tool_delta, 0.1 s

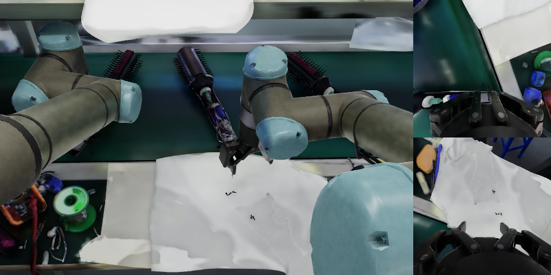R 110 818 570, 0 100 0, -93 0 -38, 87. L -278 845 671, 0 100 0, -34 0 -94, 18. Camera 880, 1 78 62, 100 -1 0

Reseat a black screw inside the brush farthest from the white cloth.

R500500500500500500500 L502500511500500500501
